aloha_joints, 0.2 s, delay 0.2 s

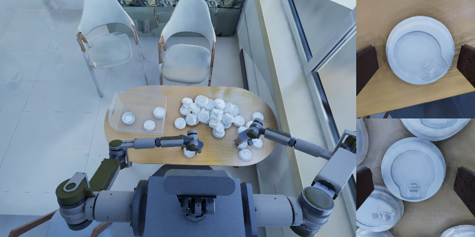R joints -32 41 -102 -116 -72 28, 414 -353 35, 0 0 -100, -49 87 0, 84. L joints 37 94 -78 -53 86 -64, 352 -12 29, 0 1 -100, -33 -94 -1, 84. Camera -18 35 1268, 43 2 -90, 3 -100 -1
[0.648, 1.641, -1.363, -0.926, 1.493, -1.120, 1.00, -0.551, 0.723, -1.785, -2.026, -1.256, 0.497, 1.00]

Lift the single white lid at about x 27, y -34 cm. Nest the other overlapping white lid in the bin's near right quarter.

[0.656, 1.640, -1.358, -0.921, 1.487, -1.111, 1.00, -0.562, 0.728, -1.776, -2.036, -1.247, 0.486, 1.00]
